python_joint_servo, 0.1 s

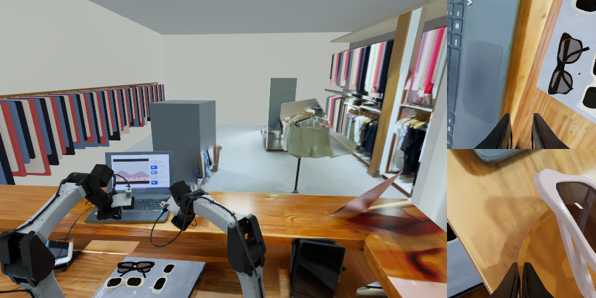R joints 46 105 106 -50 14 -27, 368 13 262, 61 28 -74, 77 -45 46, 5. L joints -6 80 98 -76 6 68, 313 258 317, 51 -16 -84, -84 -29 -46, 17. Camera -476 -219 852, 95 7 -30, 7 -100 0
right.servo_j([0.802, 1.837, 1.843, -0.877, 0.243, -0.469])
right.gripper.move(0.005)
left.servo_j([-0.099, 1.398, 1.709, -1.326, 0.111, 1.182])
left.gripper.move(0.017)

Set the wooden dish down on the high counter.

right.servo_j([0.801, 1.857, 1.832, -0.884, 0.252, -0.479])
right.gripper.move(0.001)
